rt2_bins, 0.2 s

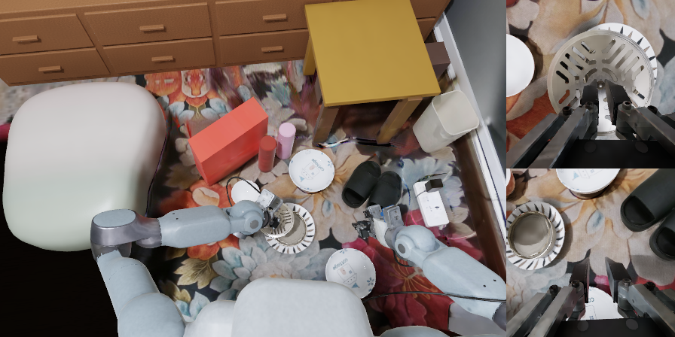R 389 -280 176, 35 29 -89, 40 -91 -14, 20. L 397 -3 140, 25 -31 -92, -53 -84 15, 10. Camera 70 58 1453, 36 2 -93, 8 -100 1

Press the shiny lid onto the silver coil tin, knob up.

0 128 125 128 122 127 129 203 127 127 122 133 127 126 255
